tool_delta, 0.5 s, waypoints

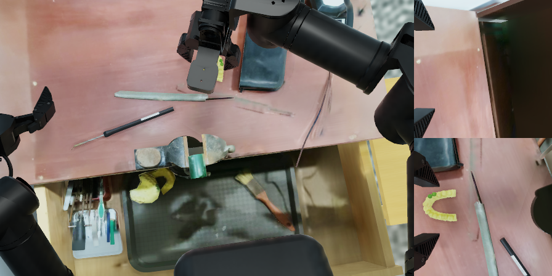R 4 960 333, -1 100 0, -97 -1 23, 72. L -370 897 263, 8 59 80, 99 2 -11, 108. Camera 1009, 0 99 17, 100 0 0

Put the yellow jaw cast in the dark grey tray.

R498491525500500501498
